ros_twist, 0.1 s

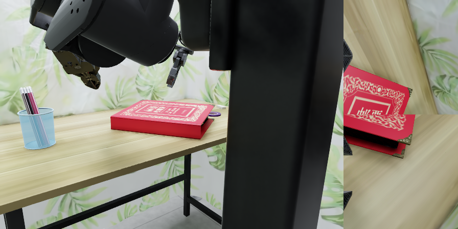R 469 -223 120, -5 49 -87, 70 -60 -38, 45. L 299 195 169, 61 -53 -59, -57 -81 14, 0. Camera -480 479 269, 78 -58 -24, -60 -80 0

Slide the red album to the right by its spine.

right_twist: {linear: {x: 0.002, y: 0.003, z: -0.032}, angular: {x: 0.56, y: 0.26, z: -0.06}}
right_gripper: {position: 0.044}
left_twist: {linear: {x: -0.091, y: -0.061, z: -0.075}, angular: {x: -0.04, y: 0.19, z: -0.07}}
left_gripper: {position: 0.000}
